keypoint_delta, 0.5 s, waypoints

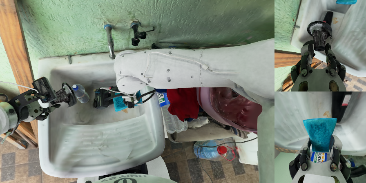R 23 682 178, 1 100 -7, -17 7 98, 64. L -245 607 150, 43 76 49, 50 25 -83, 36. Camera 984, 8 95 30, 100 -8 0

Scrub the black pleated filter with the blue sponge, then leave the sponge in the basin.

R502569501498505551505495471 L510477534447520502489537446
